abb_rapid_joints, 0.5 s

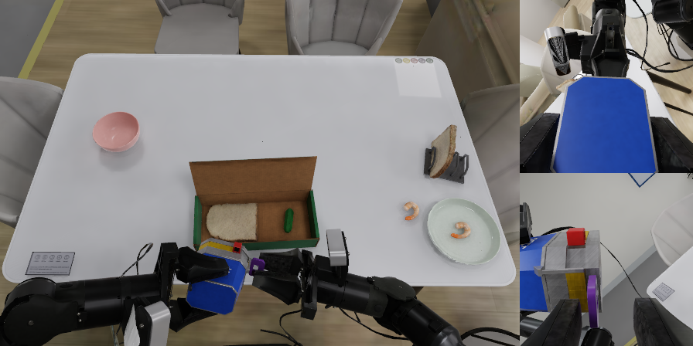R joints 36 57 -25 -56 -53 88, 148 -17 307, 23 97 11, 75 -11 -66, 32. L joints -31 49 -61 -50 61 110, 107 55 371, 19 -89 -41, -59 23 -77, 53. Camera -3 -5 896, 49 -1 -87, -1 -100 1
T_ROB_R: MoveAbsJ [35.6,56.7,-25.3,-55.9,-53.1,87.7], vmax, fine, tool0;
T_ROB_R: g_MoveTo 31.7;
T_ROB_L: MoveAbsJ [-31.3,48.6,-61.4,-50.1,61.0,110.4], vmax, fine, tool0;
T_ROB_L: g_MoveTo 53.3;

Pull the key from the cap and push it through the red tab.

T_ROB_R: MoveAbsJ [38.0,57.5,-26.9,-53.7,-52.1,84.6], vmax, fine, tool0;
T_ROB_R: g_MoveTo 0.0;
T_ROB_L: MoveAbsJ [-31.2,48.3,-61.7,-49.9,61.6,110.1], vmax, fine, tool0;
T_ROB_L: g_MoveTo 43.0;
